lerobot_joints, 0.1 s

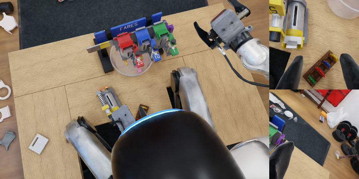R joints 4 -103 13 -18 67 -17 -22, 330 -271 469, 96 5 -27, 20 -82 53, 85. L joints -10 24 -54 -25 -51 10 68, 184 14 255, 69 -8 -72, 11 -97 22, 56. Camera 118 34 942, 21 -9 -97, -38 -92 0
{"right_j1.pos": 3.8, "right_j2.pos": -103.5, "right_j3.pos": 12.8, "right_j4.pos": -18.5, "right_j5.pos": 66.6, "right_j6.pos": -16.5, "right_j7.pos": -22.4, "right_grip.pos": 100, "left_j1.pos": -10.4, "left_j2.pos": 24.5, "left_j3.pos": -53.9, "left_j4.pos": -25.1, "left_j5.pos": -50.8, "left_j6.pos": 9.9, "left_j7.pos": 68.3, "left_grip.pos": 66}

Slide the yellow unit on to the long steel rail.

{"right_j1.pos": 3.8, "right_j2.pos": -103.5, "right_j3.pos": 12.8, "right_j4.pos": -18.5, "right_j5.pos": 66.6, "right_j6.pos": -16.5, "right_j7.pos": -22.4, "right_grip.pos": 100, "left_j1.pos": -10.5, "left_j2.pos": 24.5, "left_j3.pos": -53.9, "left_j4.pos": -24.8, "left_j5.pos": -51.3, "left_j6.pos": 10.2, "left_j7.pos": 68.0, "left_grip.pos": 67}
